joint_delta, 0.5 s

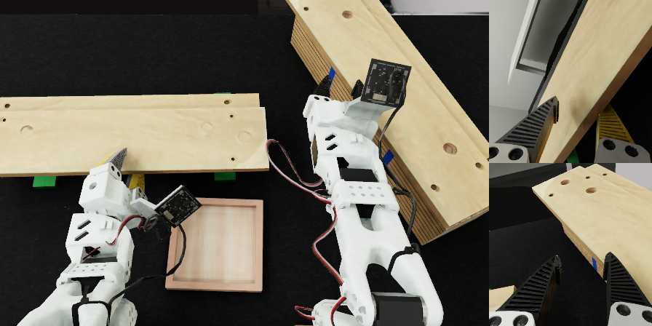R joints 1 -15 45 -10 -96, 292 -135 145, 94 -2 -33, -7 -99 -15, 27. L joints -9 -30 88 -40 -154, 216 126 79, 95 6 -31, -26 -41 -88, 26. Camera -13 -6 573, 43 -3 -90, 0 -100 3

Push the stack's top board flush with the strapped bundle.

R500500500500500498 L500602499383493474
